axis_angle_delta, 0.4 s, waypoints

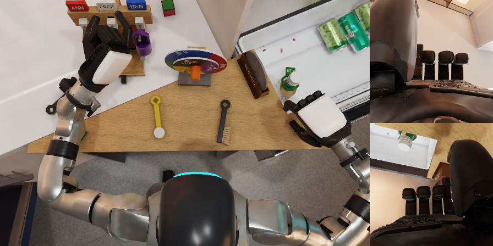R 244 -257 78, 16 57 -81, 73 48 49, 33, tips -64 76 186, -70 127 192, -56 85 122, -74 95 116, -93 101 109. L 437 199 243, 100 -6 -1, 5 92 -39, 48, tips -25 -62 198, -26 -130 204, -29 -83 134, -49 -87 131, -70 -93 128. Camera 81 27 878, 18 0 -98, -1 -100 0

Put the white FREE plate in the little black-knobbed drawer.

right position: 0.0 0.0 0.0; gripper: 3.6; thumb: 0.0 0.1 0.0; index: 0.0 0.0 0.0
left position: 0.6 -0.2 -0.4; rotation: 0.94 -0.22 0.25 19.9; gripper: 5.6; thumb: 0.0 -0.1 0.0
